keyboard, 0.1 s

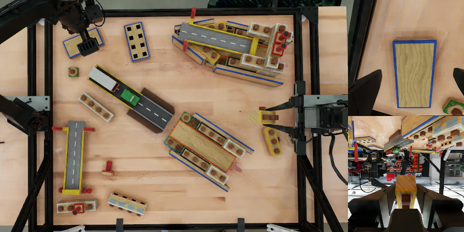R 244 642 8, -94 33 1, 0 1 -100, 31. L -284 785 280, 0 100 0, 40 0 -91, 79. Camera 851, 0 100 2, 100 0 0

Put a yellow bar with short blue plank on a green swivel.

R> x31 L> f11
